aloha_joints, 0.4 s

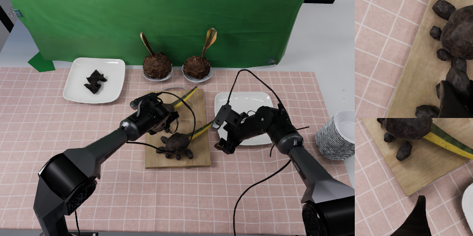R joints 11 89 -65 24 55 -62, 323 -155 134, 19 37 -91, 89 -46 0, 70. L joints -40 111 -90 15 60 -69, 374 60 103, 31 2 -95, 39 -91 11, 19. Camera -28 0 863, 50 -1 -87, 2 -100 2
[-0.697, 1.943, -1.569, 0.261, 1.041, -1.210, 0.19, 0.197, 1.557, -1.132, 0.420, 0.954, -1.087, 0.70]

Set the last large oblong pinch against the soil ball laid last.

[-0.770, 2.325, -2.058, 0.306, 1.194, -1.443, 0.05, 0.197, 1.557, -1.132, 0.420, 0.954, -1.087, 0.70]
